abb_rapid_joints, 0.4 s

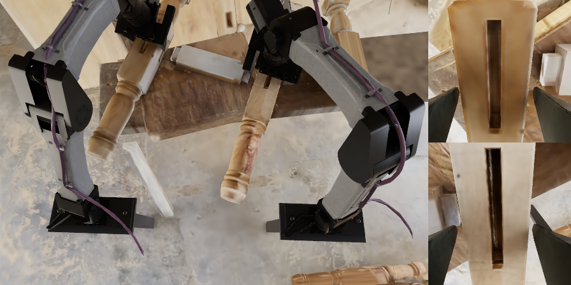R joints 28 107 95 -61 18 43, 361 -148 156, 39 -14 -91, -30 -95 1, 87. L joints -16 123 118 -62 0 1, 457 181 153, 37 -11 -92, -29 -96 0, 87. Camera -44 -12 815, 30 0 -95, 3 -100 1
T_ROB_R: MoveAbsJ [28.3,107.0,95.5,-61.4,17.7,43.2], vmax, fine, tool0;
T_ROB_R: g_MoveTo 86.7;
T_ROB_L: MoveAbsJ [-15.9,123.3,118.1,-62.2,0.5,0.9], vmax, fine, tool0;
T_ROB_L: g_MoveTo 86.9;

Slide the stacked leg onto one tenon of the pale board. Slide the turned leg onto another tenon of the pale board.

T_ROB_R: MoveAbsJ [28.3,105.8,92.9,-59.8,17.0,42.4], vmax, fine, tool0;
T_ROB_R: g_MoveTo 86.8;
T_ROB_L: MoveAbsJ [-15.9,121.4,115.6,-60.8,0.4,1.0], vmax, fine, tool0;
T_ROB_L: g_MoveTo 87.0;
